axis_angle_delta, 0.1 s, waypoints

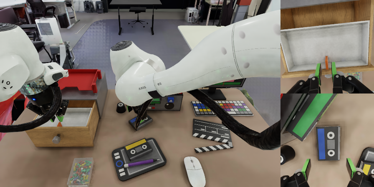R 507 27 61, 9 -12 -99, -80 -60 0, 80. L 417 318 148, 14 0 -99, 0 -100 0, 25. Camera -9 15 598, 78 -1 -62, -1 -100 0

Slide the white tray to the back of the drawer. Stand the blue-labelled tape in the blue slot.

right position: 0.0 0.0 -1.2; rotation: 0.62 0.39 0.68 0.6; gripper: 8.0
left position: -0.2 0.1 -2.1; rotation: -0.07 1.00 0.02 0.2; gripper: 2.6
